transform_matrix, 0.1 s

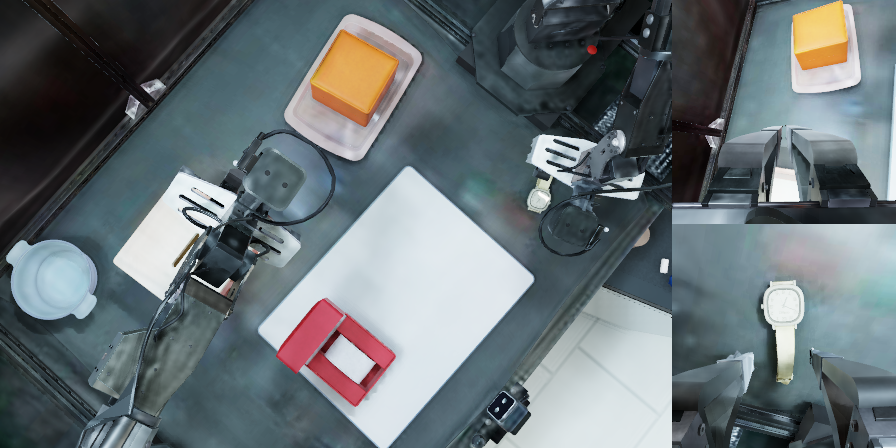R -145 -324 49, 0 0 -100, 94 33 0, 39. L 173 -9 213, 37 -58 -72, -92 -17 -35, 2. Camera 11 13 848, 7 -7 -100, -76 -65 0
right matrix: -0.335 0.942 0.003 -0.145 0.942 0.335 -0.004 -0.324 -0.005 0.001 -1.000 0.049; gripper: 0.039
left matrix: -0.080 -0.924 0.375 0.173 -0.799 -0.165 -0.578 -0.009 0.596 -0.346 -0.725 0.213; gripper: 0.002

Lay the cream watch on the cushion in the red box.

right matrix: -0.336 0.942 0.001 -0.144 0.942 0.336 -0.005 -0.323 -0.005 0.000 -1.000 0.035; gripper: 0.040
